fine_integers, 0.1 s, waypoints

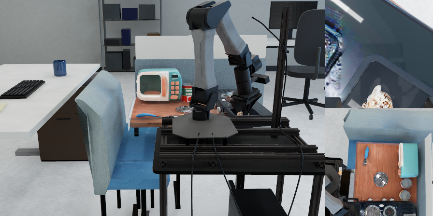R 157 -181 29, 19 -25 -95, -81 -59 0, 29. Camera -1112 144 446, 96 -1 -29, -1 -100 0
15681,-18118,2903,26518,-13457,4228,2855

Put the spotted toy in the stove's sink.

15746,-18197,3206,26468,-13437,4388,4556
